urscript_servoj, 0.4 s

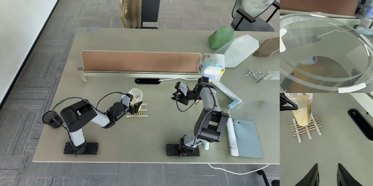R joints -16 87 63 -60 -51 -81, 297 -256 171, 27 74 -62, 93 -36 -2, 27. L joints -52 103 28 63 -10 -17, 292 -15 120, 73 -65 -20, -61 -75 25, 75. Camera -180 -26 992, 52 -1 -86, 1 -100 2
servoj([-0.2713, 1.5126, 1.0925, -1.0470, -0.8955, -1.4186]) # right
rq_move(184) # right
servoj([-0.9013, 1.8044, 0.4922, 1.1047, -0.1697, -0.2913]) # left
rq_move(59) # left

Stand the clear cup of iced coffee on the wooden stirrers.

rq_move(181) # right
servoj([-0.9073, 1.9191, 0.4877, 1.2249, -0.1791, -0.2937]) # left
rq_move(66) # left
